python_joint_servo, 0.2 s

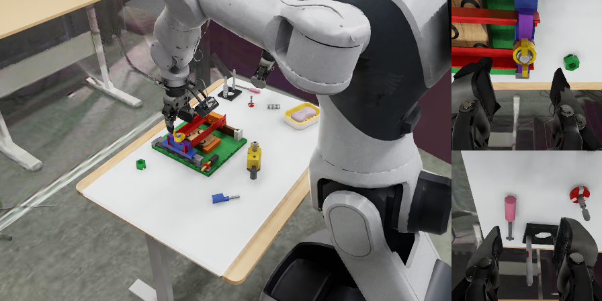R joints 19 -77 -103 -77 -108 17 -3, 449 -374 67, 23 5 -97, -16 99 1, 54. L joints -17 -97 65 -60 95 -25 36, 473 80 134, 1 1 -100, -3 100 1, 54. Camera -219 846 883, 43 -64 -64, -83 -56 0
right.servo_j([0.325, -1.350, -1.797, -1.352, -1.890, 0.294, -0.053])
right.gripper.move(0.054)
left.servo_j([-0.299, -1.689, 1.135, -1.054, 1.659, -0.432, 0.631])
left.gripper.move(0.054)

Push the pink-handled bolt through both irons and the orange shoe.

right.servo_j([0.307, -1.333, -1.790, -1.324, -1.851, 0.275, -0.080])
left.gripper.move(0.055)
